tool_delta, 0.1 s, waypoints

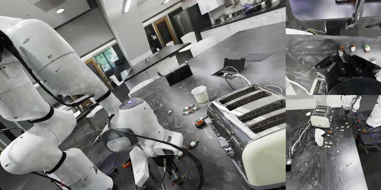R -107 469 359, 0 100 0, -24 0 97, 21. Camera 512, -17 31 93, 88 47 0

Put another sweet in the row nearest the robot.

R506496514500500497480
